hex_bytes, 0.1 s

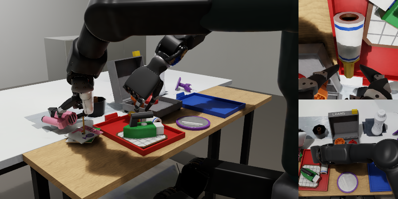R -22 304 853, -18 91 36, -73 13 -68, 33, tips 21 70 204, 17 121 202, 3 69 135, -20 76 137, -43 84 138. L -258 308 820, -74 66 14, 52 43 73, 41, tips 6 82 186, 9 144 182, 20 97 133, 42 104 129, 65 111 125. Camera 349, 0 29 96, 100 0 0

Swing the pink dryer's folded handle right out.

8417CA75F80C7D67CE95680080080080080080080080080080080080080080080081B8387898137A77D0FFF800800800800800800800800800800800800800800800
